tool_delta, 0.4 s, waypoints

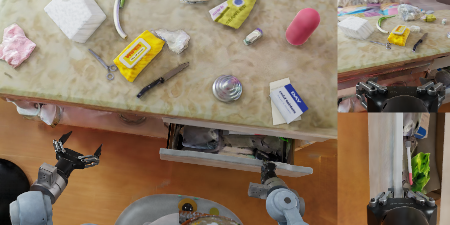R 358 1317 172, 7 84 54, 10 -55 83, 21. L -256 1074 219, 29 59 75, 93 2 -38, 104. Camera 1529, 0 96 27, 100 0 0

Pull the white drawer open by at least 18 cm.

R501428459502500500499
